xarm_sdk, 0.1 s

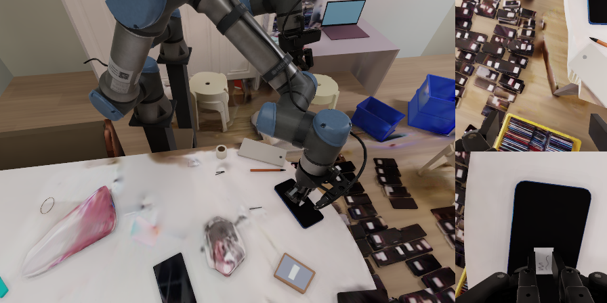R 538 -620 25, 1 0 -100, -79 -61 0, 18. L 528 -281 189, 21 -36 -91, -86 -50 0, 87. Camera 339 -1005 687, -3 65 -76, 100 5 0
right.set_servo_cartesian([537.7, -620.0, 24.8, -179.9, -0.4, -52.5])
right.set_gripper_position(179)
left.set_servo_cartesian([527.9, -281.2, 188.6, 179.9, -24.6, -59.8])
left.set_gripper_position(844)

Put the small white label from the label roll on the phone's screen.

right.set_servo_cartesian([537.6, -619.7, 21.8, -180.2, -0.1, -52.5])
right.set_gripper_position(393)
left.set_servo_cartesian([527.8, -281.3, 188.5, 180.0, -24.5, -59.8])
left.set_gripper_position(850)
